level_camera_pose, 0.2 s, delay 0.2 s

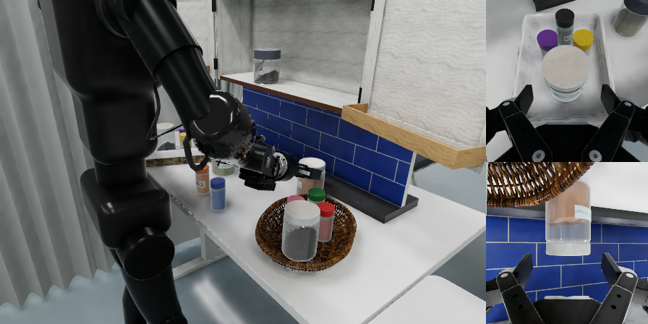R 168 403 855, 55 41 73, -80 0 60, 86. L -353 374 1225, 69 71 14, 19 0 -98, 87. Camera 519, 0 41 91, 100 0 0
R542601464555541573420500560086 L412593556569571514519500402087

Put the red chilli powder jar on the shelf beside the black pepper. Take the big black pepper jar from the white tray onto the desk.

R545604469555541573420500560087 L416598557569571514520500402087
